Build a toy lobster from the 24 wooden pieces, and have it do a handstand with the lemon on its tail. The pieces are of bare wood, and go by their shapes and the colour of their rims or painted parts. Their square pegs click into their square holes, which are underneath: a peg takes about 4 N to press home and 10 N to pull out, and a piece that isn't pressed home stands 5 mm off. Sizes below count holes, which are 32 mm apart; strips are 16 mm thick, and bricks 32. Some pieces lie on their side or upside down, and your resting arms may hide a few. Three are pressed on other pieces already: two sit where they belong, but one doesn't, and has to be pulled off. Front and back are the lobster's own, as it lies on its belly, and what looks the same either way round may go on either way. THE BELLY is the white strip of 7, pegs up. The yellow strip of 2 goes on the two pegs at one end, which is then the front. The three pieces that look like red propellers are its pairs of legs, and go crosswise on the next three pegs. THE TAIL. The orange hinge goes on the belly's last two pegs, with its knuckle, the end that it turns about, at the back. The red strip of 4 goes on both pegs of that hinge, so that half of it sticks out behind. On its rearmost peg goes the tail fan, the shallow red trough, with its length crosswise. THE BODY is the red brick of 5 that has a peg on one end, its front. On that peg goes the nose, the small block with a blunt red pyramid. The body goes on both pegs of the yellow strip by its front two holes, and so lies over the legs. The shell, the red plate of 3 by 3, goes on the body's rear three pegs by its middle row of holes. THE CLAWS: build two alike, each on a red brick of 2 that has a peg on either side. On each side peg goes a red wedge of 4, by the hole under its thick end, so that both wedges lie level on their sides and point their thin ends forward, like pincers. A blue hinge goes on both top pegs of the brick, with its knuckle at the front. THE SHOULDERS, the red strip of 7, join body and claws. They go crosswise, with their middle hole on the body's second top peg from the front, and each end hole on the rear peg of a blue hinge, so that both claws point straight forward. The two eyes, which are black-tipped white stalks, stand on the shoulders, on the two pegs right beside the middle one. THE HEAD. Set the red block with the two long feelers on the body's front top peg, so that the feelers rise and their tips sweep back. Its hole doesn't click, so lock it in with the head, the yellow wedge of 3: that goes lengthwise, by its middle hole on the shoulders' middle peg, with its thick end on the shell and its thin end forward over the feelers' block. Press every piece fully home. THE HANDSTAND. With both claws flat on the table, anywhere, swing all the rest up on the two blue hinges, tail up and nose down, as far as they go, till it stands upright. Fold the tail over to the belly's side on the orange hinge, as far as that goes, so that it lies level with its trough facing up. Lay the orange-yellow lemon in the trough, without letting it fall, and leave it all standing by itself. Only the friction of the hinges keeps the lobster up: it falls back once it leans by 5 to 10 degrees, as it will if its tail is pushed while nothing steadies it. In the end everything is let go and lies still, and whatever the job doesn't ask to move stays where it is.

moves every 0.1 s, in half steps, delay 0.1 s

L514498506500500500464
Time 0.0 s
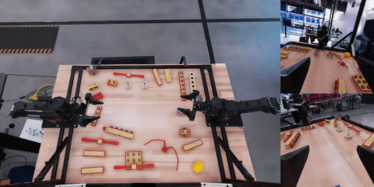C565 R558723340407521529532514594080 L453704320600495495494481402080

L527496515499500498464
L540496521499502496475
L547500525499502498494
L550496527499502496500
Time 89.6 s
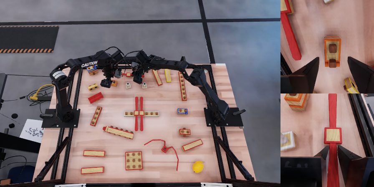C565 R488751403436577506510500599013 L454744386500600500477500403049

R515444452498526501490
R515472452498526501490
R511488467500520500490
R511494474498514501490
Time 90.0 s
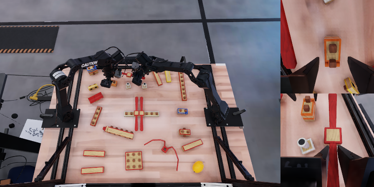C565 R489741395438577515524500597013 L454744386500600500477500403049

R511494474498514501490
R511494474498516501490
R508496477500512500490
R508494477500512500490
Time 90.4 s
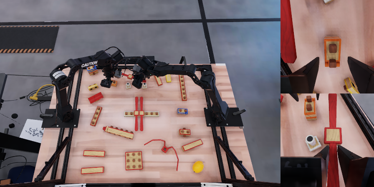C565 R492740390440577521534500594013 L454744386500600500477500403049

R508494477500514500490
R509494474498514501490
R508496472498514501490
R511496474498516501490
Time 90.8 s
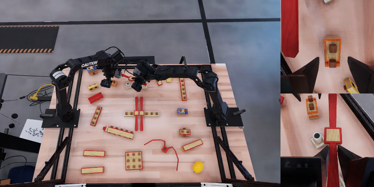C565 R493739385442577526542500591013 L454744386500600500477500403049

R508494479500514500490
R508494479500512500490
R507494475498514501490
R511496474498516501490
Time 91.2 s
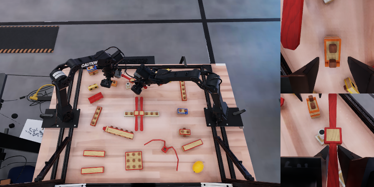C565 R495738381445577532550500587013 L454744386500600500477500403049

R510496472498516501490
R511498474500514500490
R508498479498512501490
R508496479498512501490
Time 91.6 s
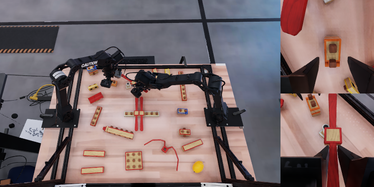C565 R496737375448577537558500581013 L454744386500600500477500403049

R509496474498514501490
R510498472500516500490
R510498472500516500490
R508498472498516501490
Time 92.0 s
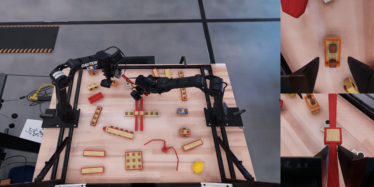C565 R498736370452577542566500575013 L454744386500600500477500403049

R508498477498512501490
R508498477498512501490
R509500474500514500490
R508500472498516501490
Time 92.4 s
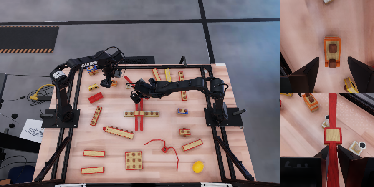C565 R500736365456577547573500569013 L454744386500600500477500403049

R508500472498514501490
R511498474498514499490
R508498477500512500490
R508500477500514500490
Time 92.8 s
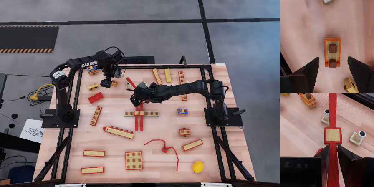C565 R502735360461577550579500561013 L454744386500600500477500403049

R509504474500514500490
R508502472498516501490
R508502472498516501490
R510502472498514501490
